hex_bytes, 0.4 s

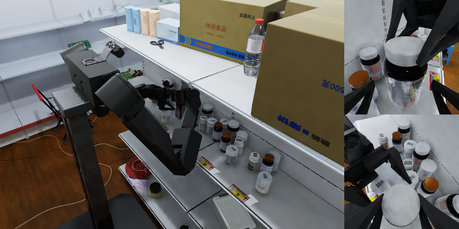R 49 686 1151, -20 59 78, 97 2 23, 49. L 26 734 1168, 83 20 -51, -52 -1 -85, 86. Camera 870, 0 56 83, 100 0 0

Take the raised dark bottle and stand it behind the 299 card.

82B7D282D7FE80A810ED883281D894800800800211
